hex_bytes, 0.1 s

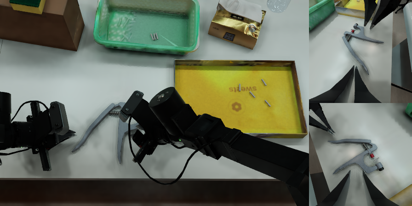R -27 810 266, -58 78 23, 52 14 84, 27. L -189 817 262, 73 64 22, 28 2 -96, 0. Camera 850, 2 92 39, 100 -2 0

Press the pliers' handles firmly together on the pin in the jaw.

7C879B8098B58B96D196B800800800800800800FFF
